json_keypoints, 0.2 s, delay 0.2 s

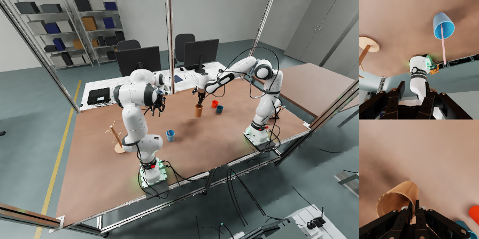R 424 -124 172, -2 4 -100, 71 -71 -4, 9. L 278 373 318, -63 33 -70, -48 -88 2, 48. Camera -558 478 1093, 66 -25 -71, -35 -94 0
{"right": {"points": [426.7, -128.4, 291.6, 413.8, -113.6, 172.3, 434.3, -134.2, 171.1]}, "left": {"points": [354.6, 333.6, 402.0, 262.2, 343.4, 318.9, 294.8, 402.9, 317.3]}}

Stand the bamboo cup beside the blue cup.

{"right": {"points": [410.3, -85.1, 288.7, 402.7, -76.8, 168.8, 417.6, -90.2, 168.6]}, "left": {"points": [378.9, 377.7, 464.6, 288.3, 389.3, 379.7, 321.9, 448.2, 378.9]}}
